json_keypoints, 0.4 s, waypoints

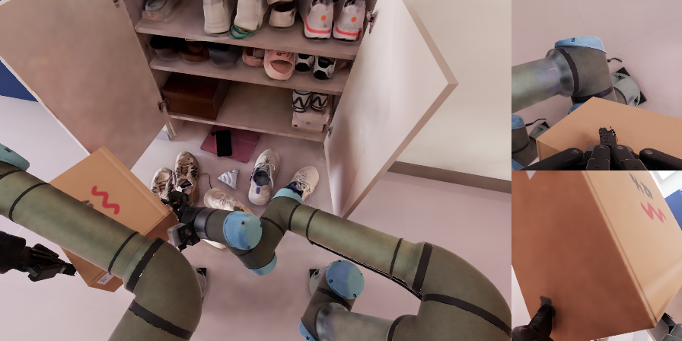R 143 259 362, 34 76 -56, 69 20 70, 88. L -14 460 403, -7 -55 -83, 58 66 -48, 0. Camera -139 7 1063, 53 0 -85, 1 -100 0
{"right": {"points": [101.9, 167.8, 429.2, 105.6, 247.7, 324.8, 179.6, 269.8, 399.7]}, "left": {"points": [-6.2, 525.9, 503.0, -8.6, 466.6, 398.2, -20.3, 453.3, 408.0]}}

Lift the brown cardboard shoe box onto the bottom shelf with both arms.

{"right": {"points": [90.9, 151.7, 432.7, 102.6, 230.8, 328.2, 178.9, 244.7, 402.7]}, "left": {"points": [27.4, 515.9, 508.8, 21.4, 457.9, 403.4, 8.2, 446.0, 412.7]}}
